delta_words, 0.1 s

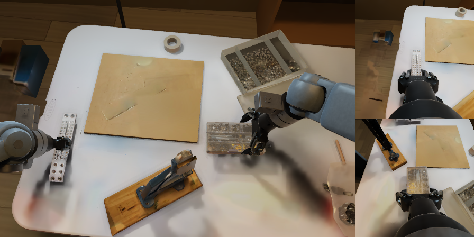R 192 883 348, -35 94 1, 4 0 100, 98. L -349 888 334, 1 94 35, 100 0 -4, 44. Camera 925, 0 90 43, 100 0 0

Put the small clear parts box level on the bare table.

R right 10 down 3 near 7 ccw 1 close 41 L left 3 down 6 near 8 cw 1 close 44
